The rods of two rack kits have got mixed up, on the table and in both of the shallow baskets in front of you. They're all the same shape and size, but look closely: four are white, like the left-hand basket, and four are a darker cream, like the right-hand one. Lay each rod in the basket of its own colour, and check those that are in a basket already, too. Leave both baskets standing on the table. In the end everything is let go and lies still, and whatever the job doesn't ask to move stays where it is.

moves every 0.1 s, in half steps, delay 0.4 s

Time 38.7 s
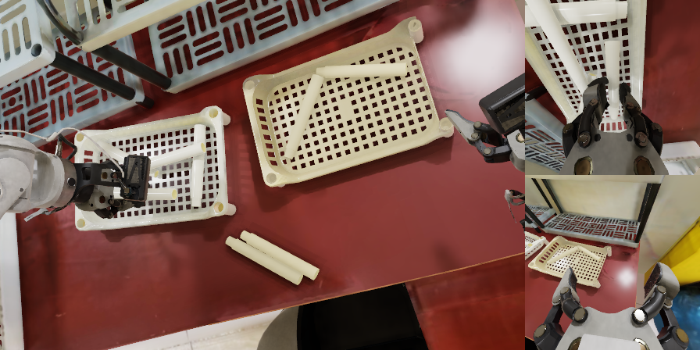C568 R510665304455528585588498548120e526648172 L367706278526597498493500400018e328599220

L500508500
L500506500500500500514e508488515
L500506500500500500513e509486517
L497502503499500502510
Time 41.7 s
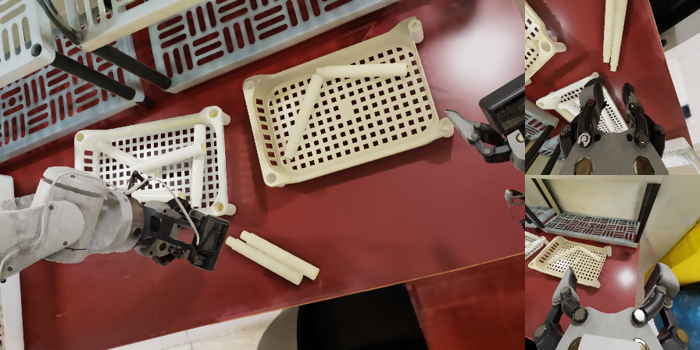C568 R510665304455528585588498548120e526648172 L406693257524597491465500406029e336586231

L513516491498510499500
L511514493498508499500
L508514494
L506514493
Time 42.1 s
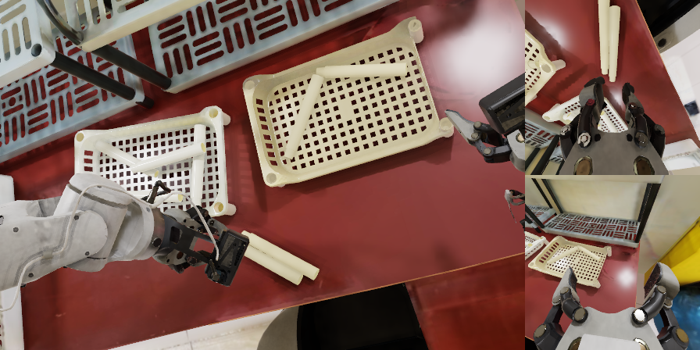C568 R510665304455528585588498548120e526648172 L411696255523597489457500410029e339588234

L504510495e508496507
L503508497e508494507
L502508501
L504508501
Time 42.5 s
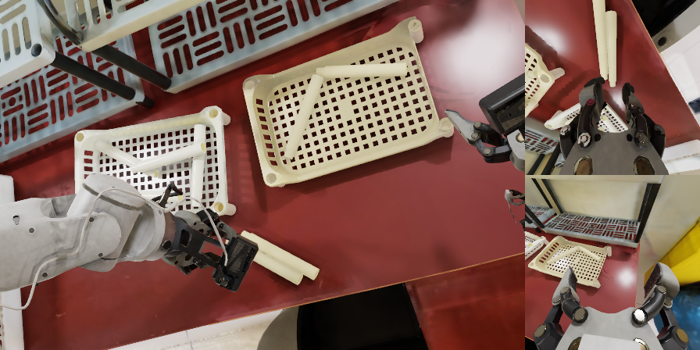C568 R510665304455528585588498548120e526648172 L412699254522597488453499412029e341589236

L502508499
L502508499
L501504498
hold
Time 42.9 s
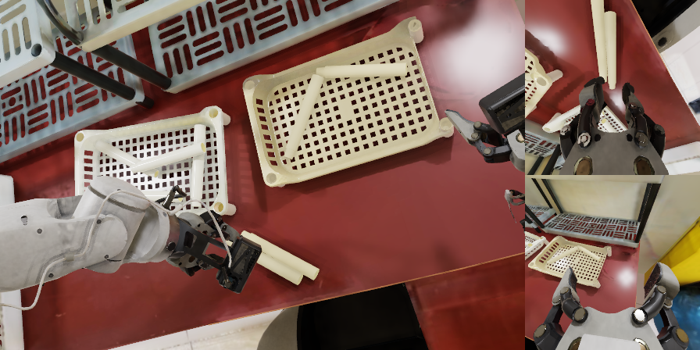C568 R510665304455528585588498548120e526648172 L413700254522597488453499412029e342589237

hold
hold
L501522496
L502542494501498498500
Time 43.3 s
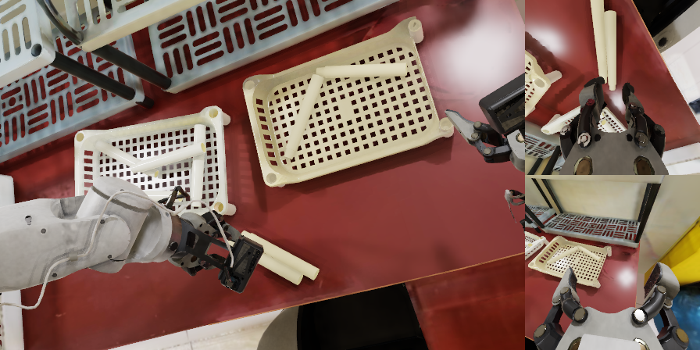C568 R510665304455528585588498548120e526648172 L413701253522597488453499412029e343591237

L500550494
L499546496
L500536500
L501530498
L500520500e499520496
L501512498e497516495
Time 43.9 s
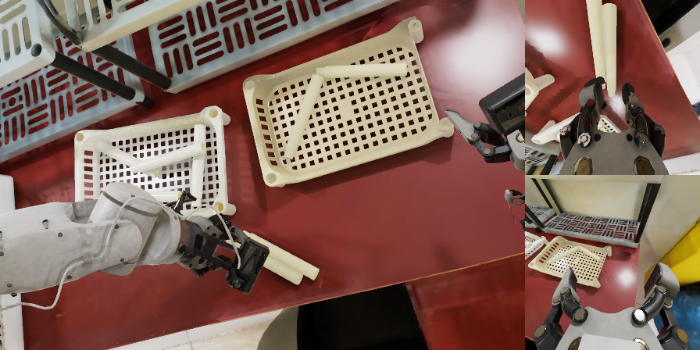C568 R510665304455528585588498548120e526648172 L413710253523597488454500411029e344595237

L500504500500500500471
L499502502500500500471
L499500502500500500482
L500500500500500500483
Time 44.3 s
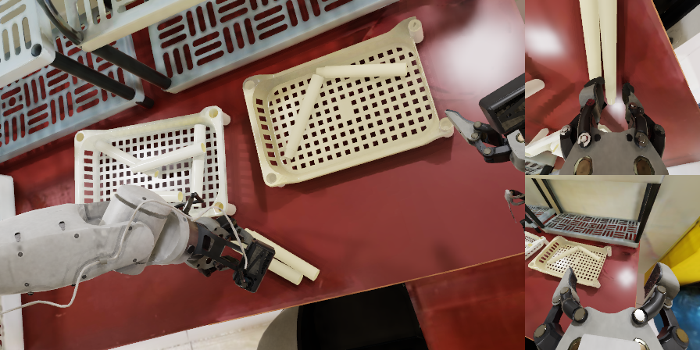C568 R510665304455528585588498548120e526648172 L413714253523597488454500411029e345599237

L500500500500500500483
L500472500
L500444500
L503434505
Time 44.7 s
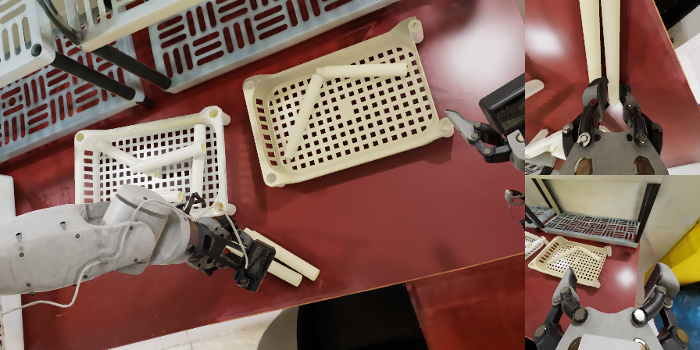C568 R510665304455528585588498548120e526648172 L413714253523597488454500411019e344598237

L501438504
L499464502
L501486502
hold
hold
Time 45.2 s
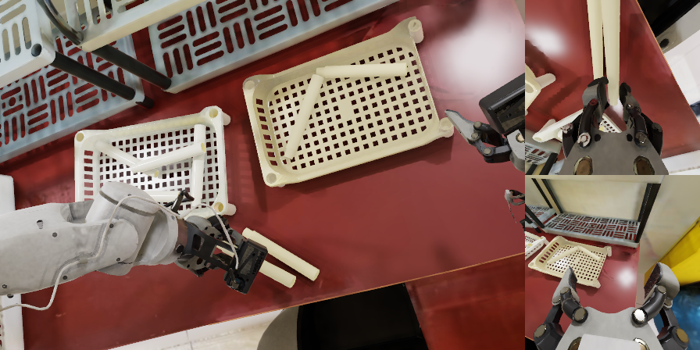C568 R510665304455528585588498548120e526648172 L413703253523597488454500411019e342594236

L505484504500498500490
L510468509500496500490
L523458528500492500490
L533456541500488500490
L545470553502486499490
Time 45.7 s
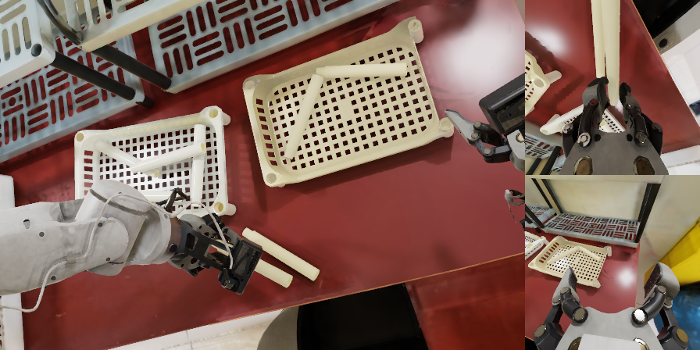C568 R510665304455528585588498548120e526648172 L413701253523597488455500411019e341591236

L545488558502486499490
L548498556502486501490
L548500556502486501490
L548500554500486500490
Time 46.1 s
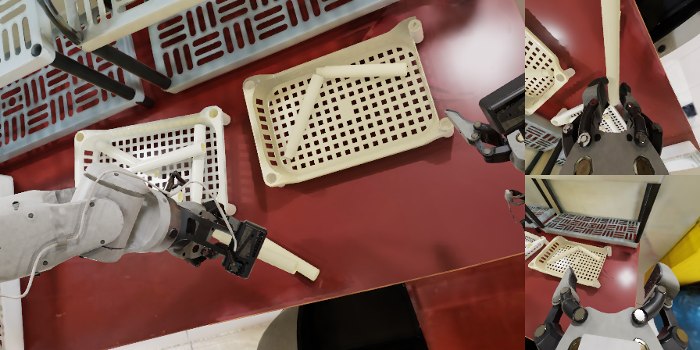C568 R510665304455528585588498548120e526648172 L419693260524596489462499407019e345588239

L548500554500484500490e542526519
L550500555502486501490e543530517
L551500553501486498490
L551500553501486498490
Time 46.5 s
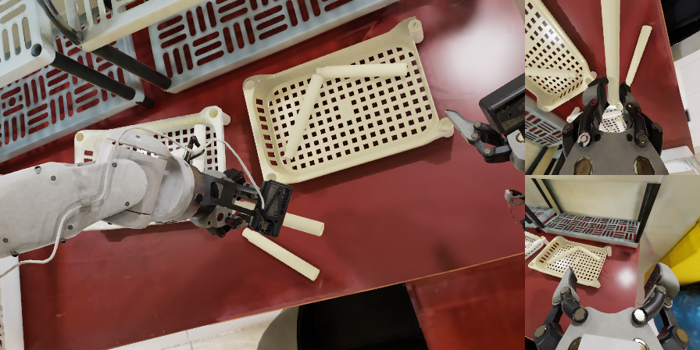C568 R510665304455528585588498548120e526648172 L429693271525596492472499404019e354590244

L548502554500484500490
L548502554500484500490
L548502556500486500490
L542514548500486500490
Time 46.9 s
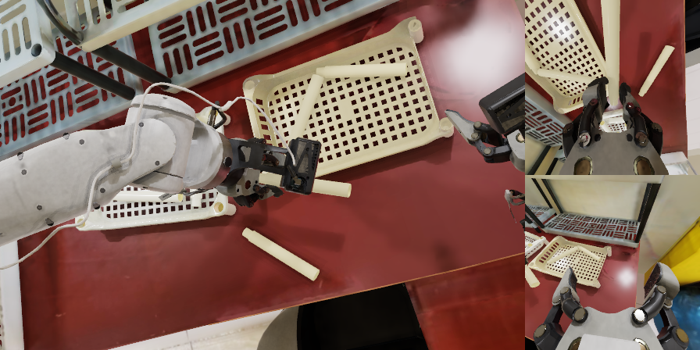C568 R510665304455528585588498548120e526648172 L439693282526596495482500402019e364594247

L536526540500484500490
L524536524500484500490e539542495
L516538517500484500490e528542492
L510536507498484499490
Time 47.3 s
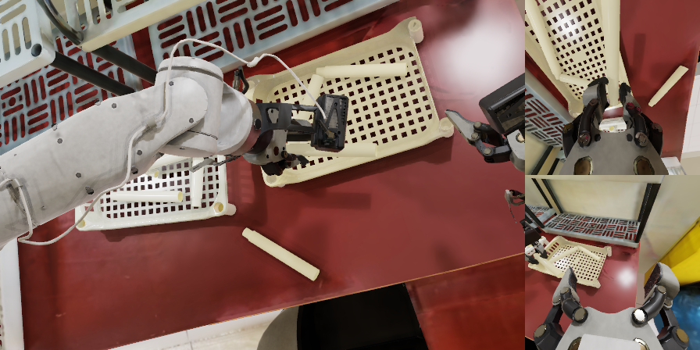C568 R510665304455528585588498548120e526648172 L448694292526596498492500400019e375598250

L505530504500486500490
L502526501500488500490
L501522498500492500490
L501518498
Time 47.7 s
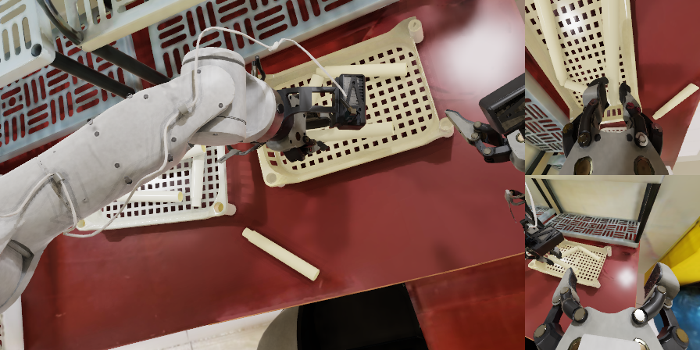C568 R510665304455528585588498548120e526648172 L452701296526597501503500400019e381605249

L502516501
L502516501
L501516498
L501510498
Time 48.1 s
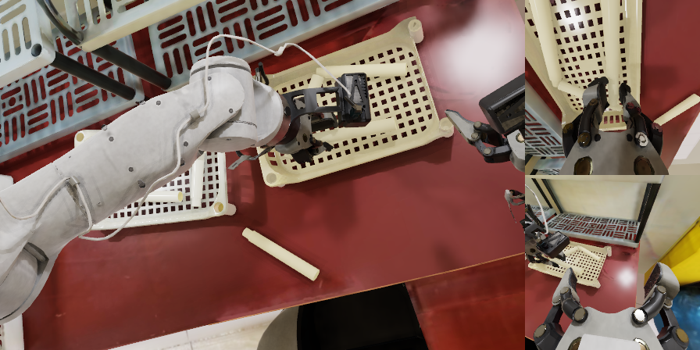C568 R510665304455528585588498548120e526648172 L452705296526597502509500400019e383608248

L500510500
L500512500
L501510498
L501506498498500499514e502514494
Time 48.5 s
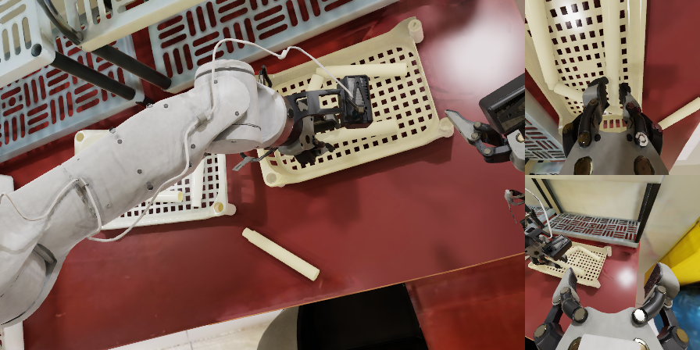C568 R510665304455528585588498548120e526648172 L452707297526597502510500400019e384609248

L501506498500500500513e500514494
L502504499500498500510
hold
hold
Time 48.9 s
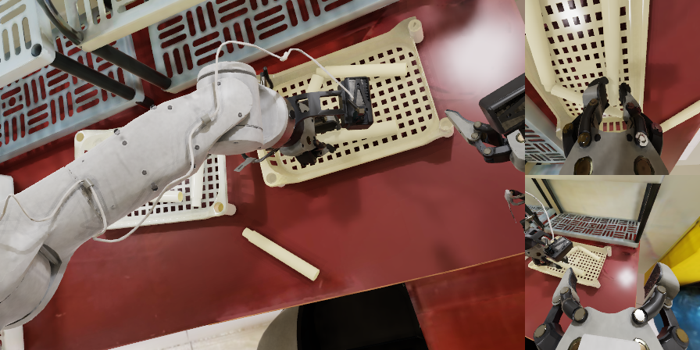C568 R510665304455528585588498548120e526648172 L452709297526597502509500400020e385610247

hold
hold
L500484500
L500470500
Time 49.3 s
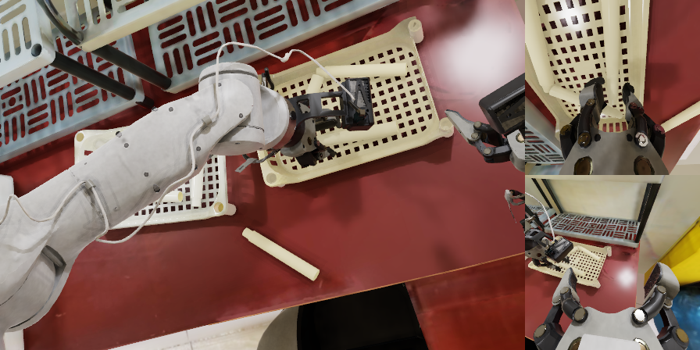C568 R510665304455528585588498548120e526648172 L452710297526597502510500400029e384611247

L497440495499504496500
L493418488499508496500
L481428473502512494513
L474448455502516492513e421482491
L465476442500518494508e422498483
L467490436500520494500
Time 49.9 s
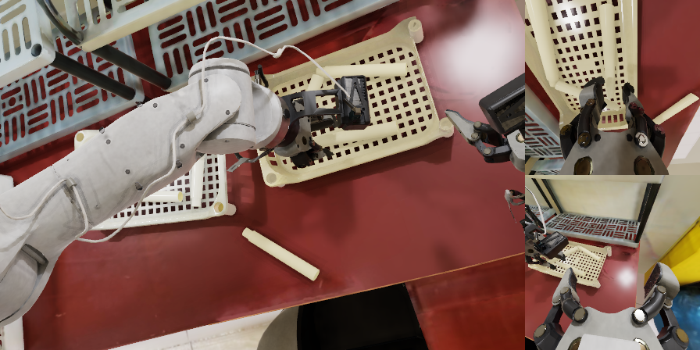C568 R510665304455528585588498548120e526648172 L451699295527596501508498400029e378608247

L466500431498520493500
L464500433498518493500
L463500435500518494500
L464500433498518493500
